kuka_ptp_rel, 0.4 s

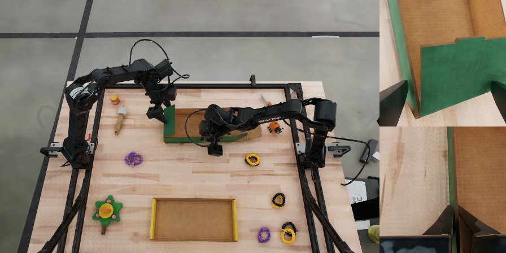R joints -16 109 58 -6 -10 -15, 93 -36 44, -2 58 -81, 100 2 -1, 2. L joints 44 120 86 -57 33 48, 192 117 74, -41 -37 -83, -91 17 37, 80. Camera -301 6 1047, 41 1 -91, 0 -100 -1

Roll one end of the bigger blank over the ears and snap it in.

R: GRIP(0.5)
L: PTP_REL {A1 -3.30, A2 5.87, A3 9.27, A4 -5.21, A5 -3.93, A6 -1.97}
L: GRIP(80.4)
